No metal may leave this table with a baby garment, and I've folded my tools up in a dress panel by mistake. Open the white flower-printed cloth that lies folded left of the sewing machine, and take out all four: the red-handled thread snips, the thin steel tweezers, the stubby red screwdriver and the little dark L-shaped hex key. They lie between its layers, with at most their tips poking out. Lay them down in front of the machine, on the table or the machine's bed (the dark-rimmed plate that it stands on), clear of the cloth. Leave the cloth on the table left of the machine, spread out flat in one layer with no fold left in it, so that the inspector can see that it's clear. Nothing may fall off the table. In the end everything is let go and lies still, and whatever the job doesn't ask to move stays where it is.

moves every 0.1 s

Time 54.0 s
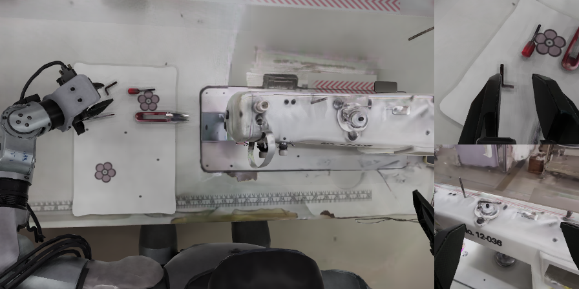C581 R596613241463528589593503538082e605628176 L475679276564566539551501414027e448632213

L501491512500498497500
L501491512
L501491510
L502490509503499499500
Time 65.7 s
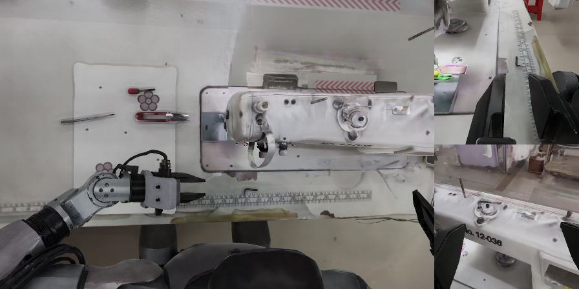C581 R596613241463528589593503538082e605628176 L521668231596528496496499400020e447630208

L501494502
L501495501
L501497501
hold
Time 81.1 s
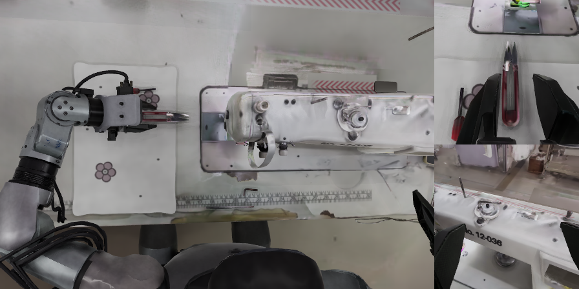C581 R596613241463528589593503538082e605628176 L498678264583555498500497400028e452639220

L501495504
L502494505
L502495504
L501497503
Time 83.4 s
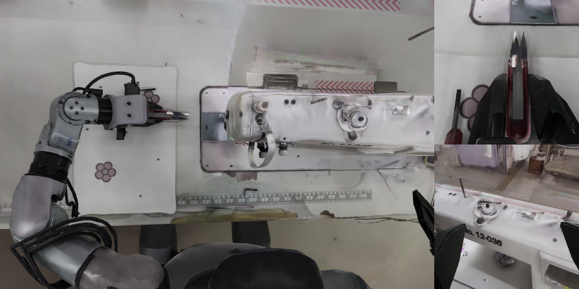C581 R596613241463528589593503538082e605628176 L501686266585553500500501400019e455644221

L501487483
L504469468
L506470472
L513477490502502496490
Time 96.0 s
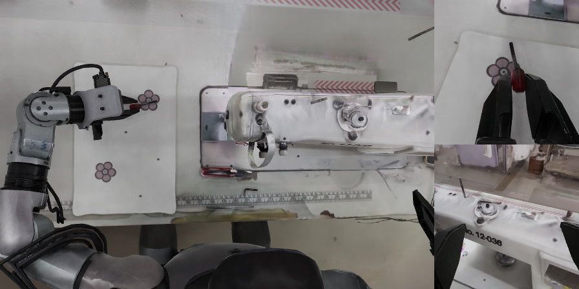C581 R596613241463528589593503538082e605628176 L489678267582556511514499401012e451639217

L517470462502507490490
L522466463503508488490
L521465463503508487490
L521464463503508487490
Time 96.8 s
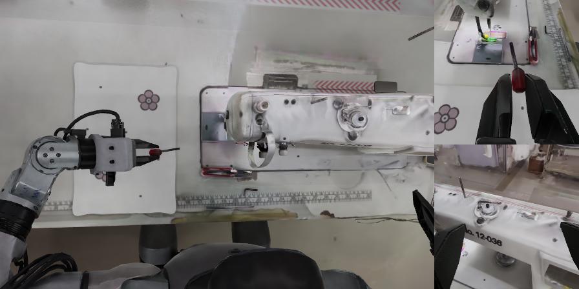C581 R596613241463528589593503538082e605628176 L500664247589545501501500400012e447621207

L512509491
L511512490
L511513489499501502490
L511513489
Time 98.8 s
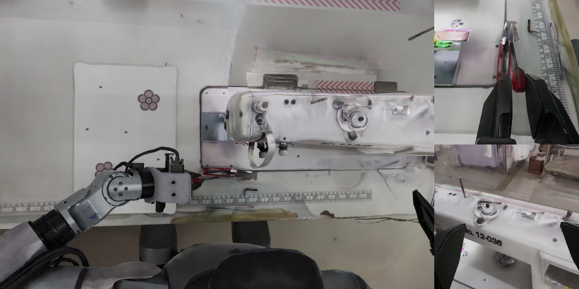C581 R596613241463528589593503538082e605628176 L520679233585552500500500400012e447636206

L513512487498502502490
L513512487499501502490
L513512487499501502490
L512512486
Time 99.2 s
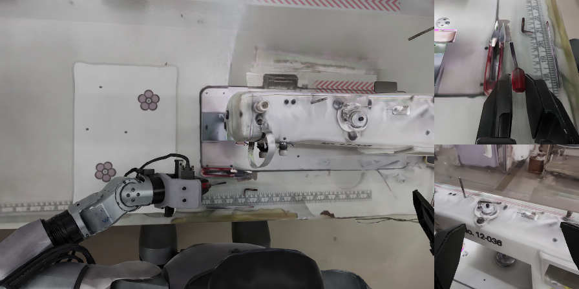C581 R596613241463528589593503538082e605628176 L524681230585553500499500400012e448640207

L513511487499502502490
L513511486
L513510486
L512513488
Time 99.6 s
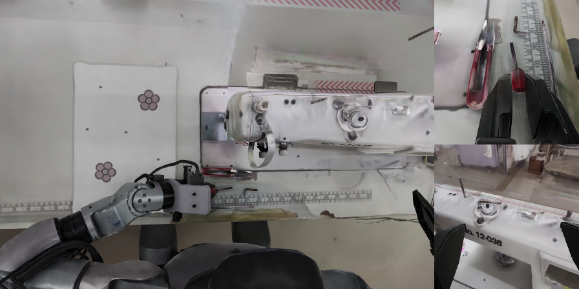C581 R596613241463528589593503538082e605628176 L528685227584555499499500400012e450646207

L512514492
L509513494
L504509495499501501514
L502504495499501501512
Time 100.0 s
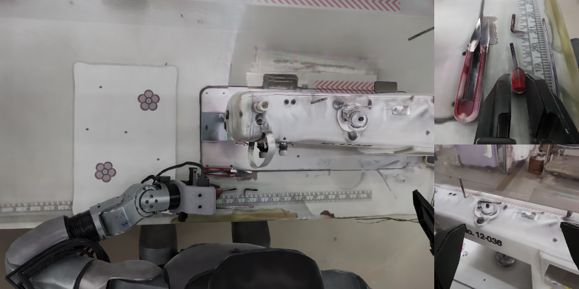C581 R596613241463528589593503538082e605628176 L531688226584555499499500400018e452650207

L502503495499501501510
L502501495
L502501494
L502501494
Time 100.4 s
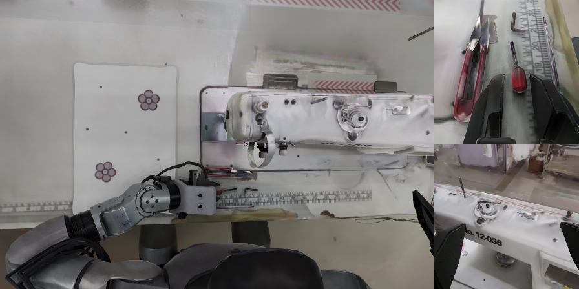C581 R596613241463528589593503538082e605628176 L531688226583555499498500400022e451648207

L484485497499499493500
L465468500500497487500
L452453508502495480514
L454444517505495476514
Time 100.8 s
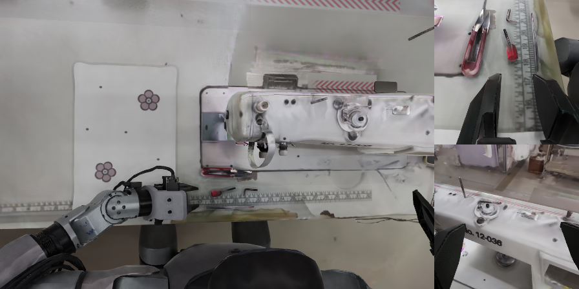C581 R596613241463528589593503538082e605628176 L517681225589547500502496400031e447633202

L454443524506494476522
L452445528507494478516
L469462522506495484509
L484480515505496492500
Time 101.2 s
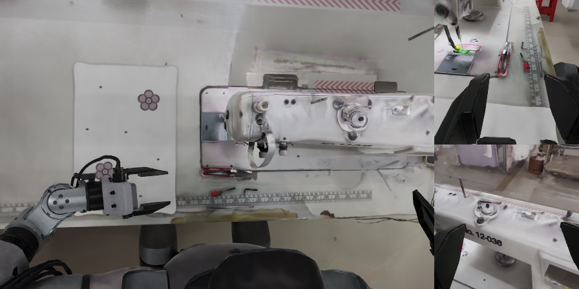C581 R596613241463528589593503538082e605628176 L504666232596526507507499400049e447620205

L496493505502498497500
L498498502
L498500501
L498501501
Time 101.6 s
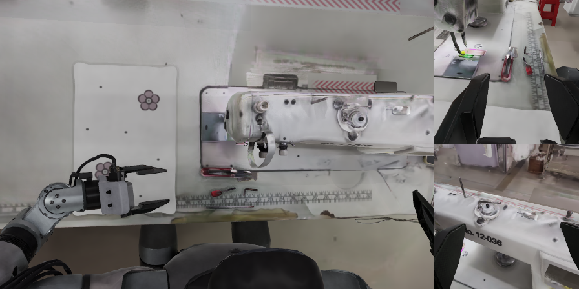C581 R596613241463528589593503538082e605628176 L504665232597525508508499400049e447620205

L498501501
hold
hold
hold
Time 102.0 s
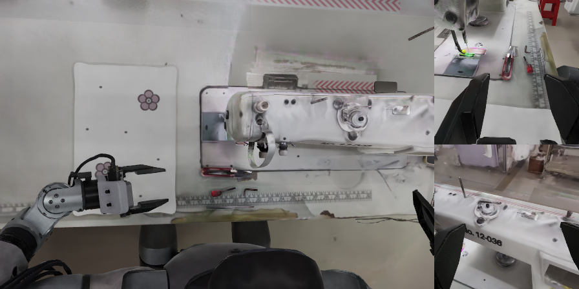C581 R596613241463528589593503538082e605628176 L503665232597525508509499400049e447620205

hold
hold
hold
hold
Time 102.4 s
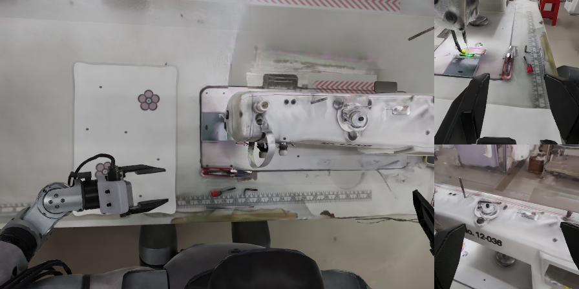C581 R596613241463528589593503538082e605628176 L503666232597525508509499400049e447620205

hold
hold
hold
hold
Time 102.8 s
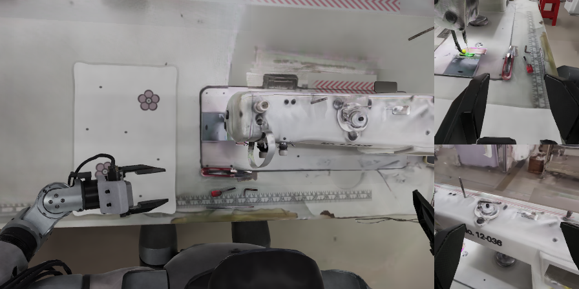C581 R596613241463528589593503538082e605628176 L503666232597525508509499400049e447620205

hold
hold
hold
hold
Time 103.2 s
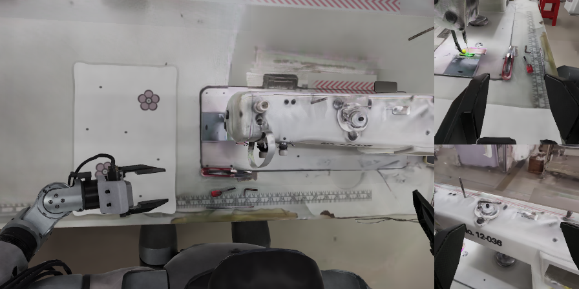C581 R596613241463528589593503538082e605628176 L503666232597525508509499400049e447620205

done
